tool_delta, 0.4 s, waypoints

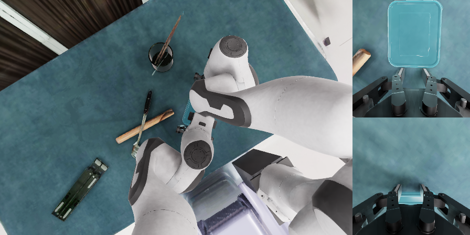R 121 881 148, -5 99 -16, 95 0 -33, 40. L 66 881 -14, 5 99 16, 94 1 -33, 40. Camera 900, 0 100 4, 100 0 0

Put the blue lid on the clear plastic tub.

R488500494500500500501 L510500494499499500501
